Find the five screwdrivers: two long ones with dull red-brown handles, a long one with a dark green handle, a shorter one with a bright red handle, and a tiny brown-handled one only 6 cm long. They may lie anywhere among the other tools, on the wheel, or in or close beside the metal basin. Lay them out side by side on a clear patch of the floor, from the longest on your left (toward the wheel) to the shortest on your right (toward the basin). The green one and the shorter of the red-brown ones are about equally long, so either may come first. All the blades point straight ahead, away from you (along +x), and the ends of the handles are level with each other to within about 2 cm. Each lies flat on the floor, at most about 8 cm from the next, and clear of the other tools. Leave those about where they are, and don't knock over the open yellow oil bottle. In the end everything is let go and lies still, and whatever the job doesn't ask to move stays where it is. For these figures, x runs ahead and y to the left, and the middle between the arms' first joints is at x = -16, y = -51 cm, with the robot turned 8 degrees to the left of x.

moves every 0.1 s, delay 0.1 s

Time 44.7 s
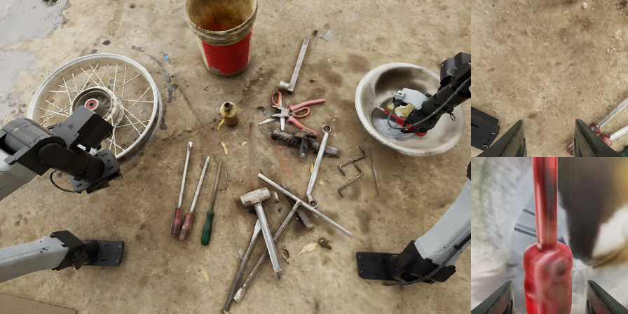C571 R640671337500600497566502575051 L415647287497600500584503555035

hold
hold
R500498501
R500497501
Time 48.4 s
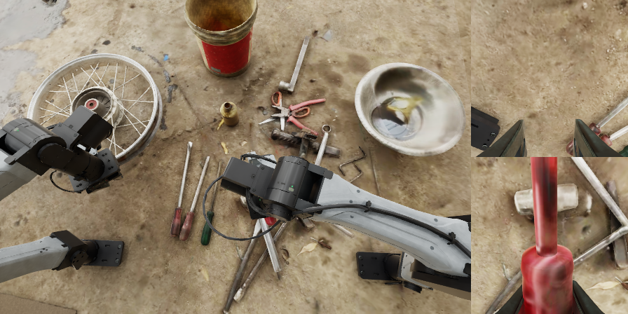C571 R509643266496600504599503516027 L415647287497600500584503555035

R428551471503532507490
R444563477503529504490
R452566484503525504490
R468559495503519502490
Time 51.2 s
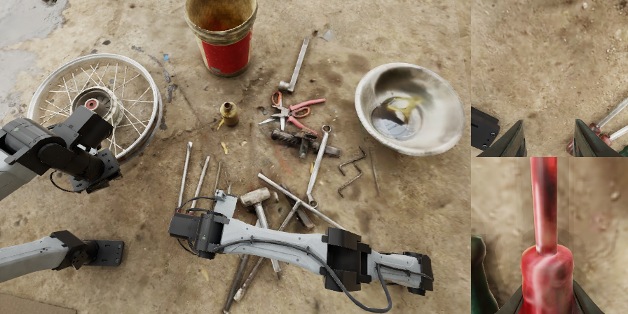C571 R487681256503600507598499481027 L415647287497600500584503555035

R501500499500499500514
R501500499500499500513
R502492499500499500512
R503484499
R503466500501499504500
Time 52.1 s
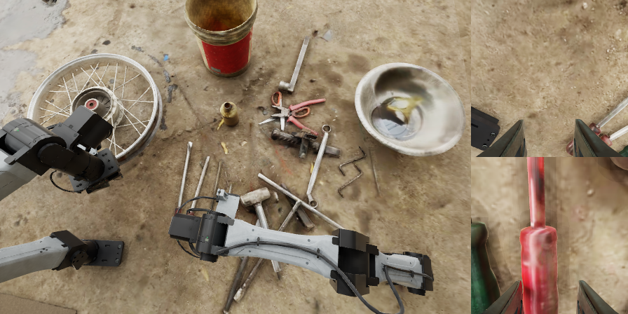C571 R492672254502600507599499485039 L415647287497600500584503555035

R559475490499461505500
R571484487497454504495
R571486487496450506495
R570487487495448507495
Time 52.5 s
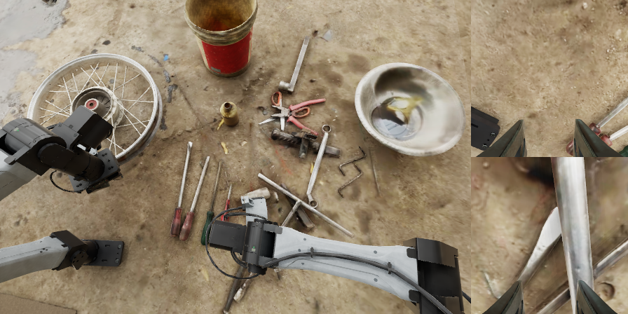C571 R520668249507600505597493524035 L415647287497600500584503555035

R572490487495447506500
R572492486495448505500
R573494485494448504500
R562495487495454504495
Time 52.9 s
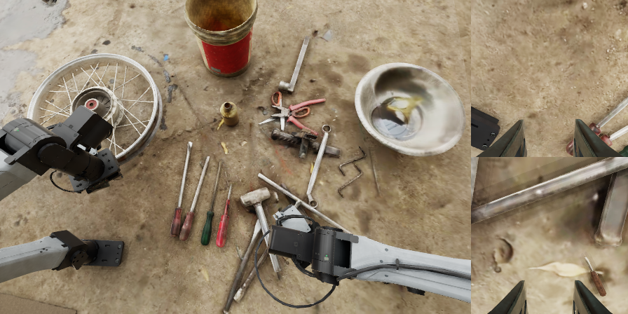C571 R549666245506600502575494566034 L415647287497600500584503555035

R552497488495460504495
R533498491496470503500
R521500493496478502500
R509500495497487502500
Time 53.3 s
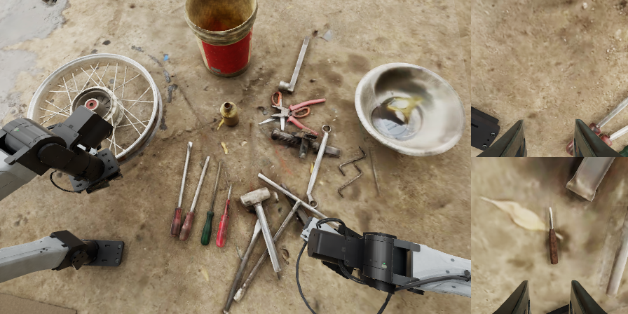C571 R563665244504600501550497586029 L415647287497600500584503555035

R503500496497492503500
R501499496497496503500
R500499496497497503500
R500499497498498503500
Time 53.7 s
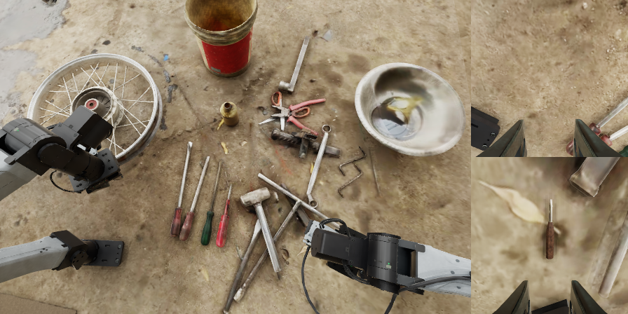C571 R564665244504600501545497589029 L415647287497600500584503555035

R500499497498499503500
R500499497498499503500
R499500498
hold
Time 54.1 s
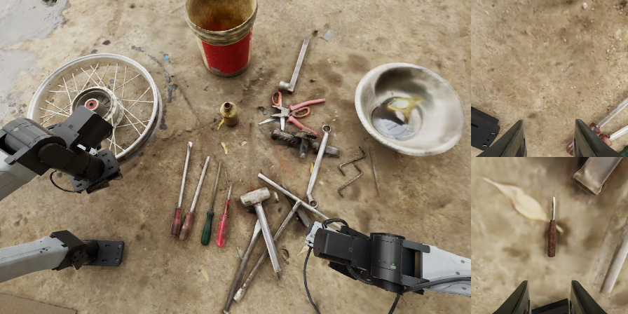C571 R565665243502600500544499590029 L415647287497600500584503555035

hold
R498500500
R498500501
hold
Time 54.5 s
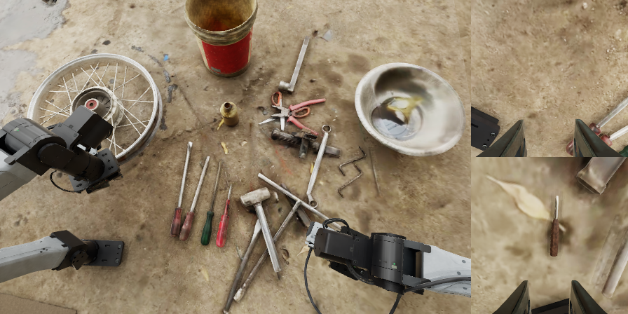C571 R565665243502600499544500590029 L415647287497600500584503555035

hold
hold
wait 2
R498504502500501500500
R496507504501501501500
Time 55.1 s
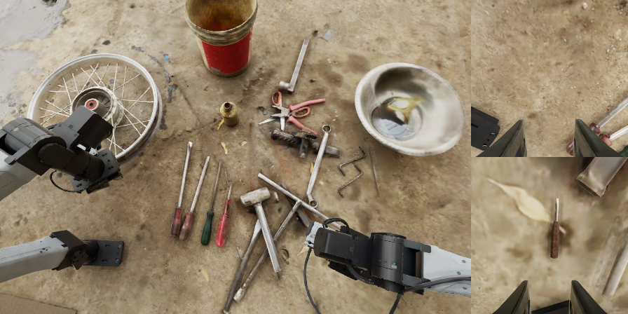C571 R564665243501600499544500590029 L415647287497600500584503555035

R495515506501502502500
R495521507
R496526506
R495526504
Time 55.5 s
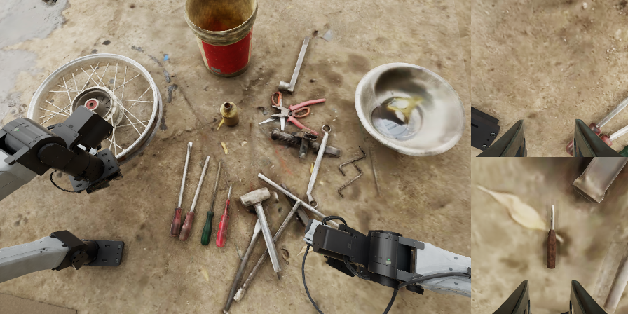C571 R564670245500600499546500589029 L415647287497600500584503555035

R495526502
R495525502501500501500
R496522502
R496518502500500500500
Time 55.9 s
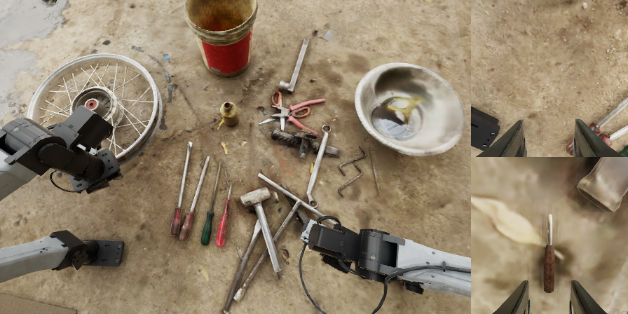C571 R565678245501600499546500589029 L415647287497600500584503555035

R497513501
R499510500
R500507500
R501504500
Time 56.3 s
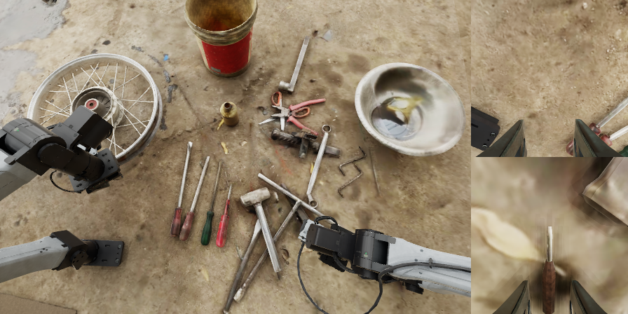C571 R565681245500600499546500589029 L415647287497600500584503555035

R500502500
R500502500
R501502500
R501502500
R501502500
R501502500
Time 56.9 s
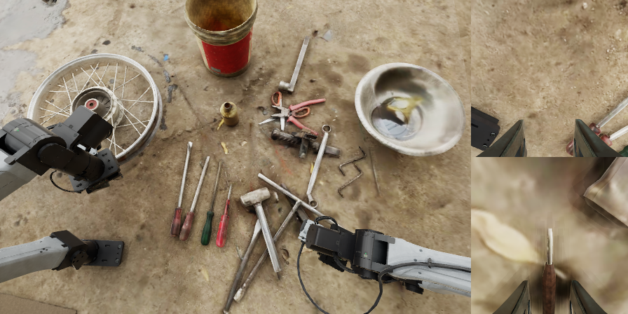C571 R564682245500600500546500589029 L415647287497600500584503555035

hold
hold
R501501500500500498477
R501501500500500498477
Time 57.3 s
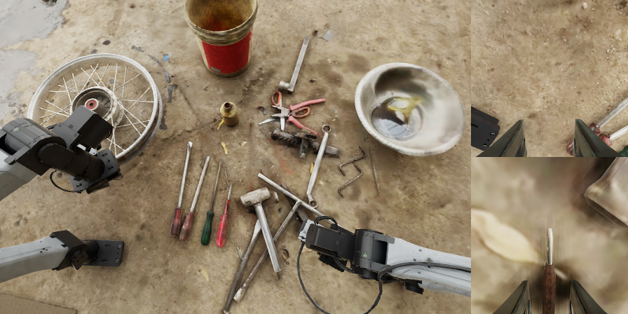C571 R565682245500600500546500589017 L415647287497600500584503555035

R500501499499500499490
R500501498
R505493496498500497500
R510485495497500495500
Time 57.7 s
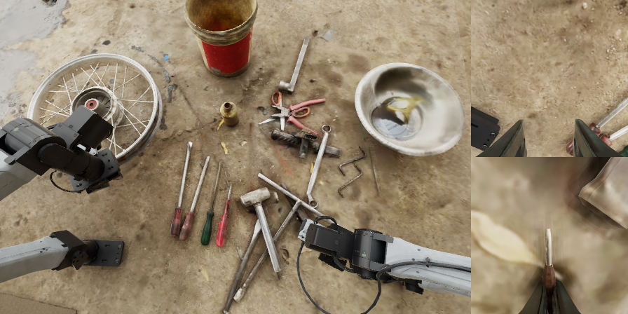C571 R565682245501600500546499589007 L415647287497600500584503555035

R509466495497500495500
R505448497
R493447500501502502500
R488456501501505503500
